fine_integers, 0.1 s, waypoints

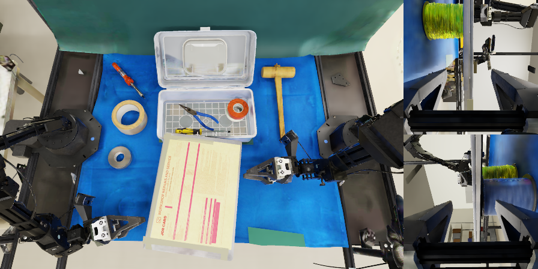R -120 -121 98, -8 100 0, 0 0 -100, 53. L -257 198 92, 33 -94 0, 0 -1 100, 53. Camera -253 18 818, 33 1 -94, 2 -100 0
-11953,-12112,9786,-15676,-691,614,5284,-25669,19779,9234,15593,2603,2657,5269

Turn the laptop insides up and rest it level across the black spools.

-11270,-12313,9738,-15709,-515,481,5436,-25654,19782,9260,15525,2686,2658,5376
